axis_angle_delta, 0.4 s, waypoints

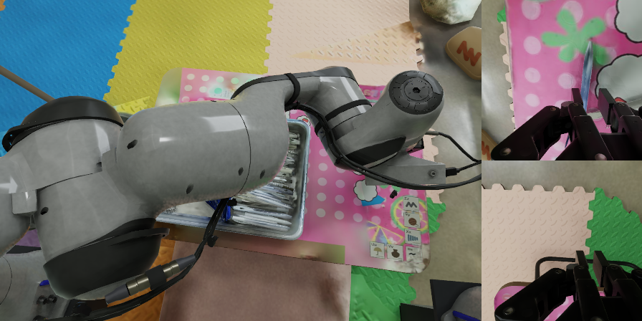R 398 -524 383, 1 0 -100, -100 0 -1, 16. L 353 -297 293, 14 -25 -96, -1 97 -25, 26. Camera 51 -8 984, 36 7 -93, 8 -100 -5

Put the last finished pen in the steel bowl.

right rotation: -0.01 0.82 -0.58 0.1; gripper: 1.6
left position: 0.1 -0.5 -0.3; rotation: -0.94 0.17 -0.30 0.6; gripper: 2.6
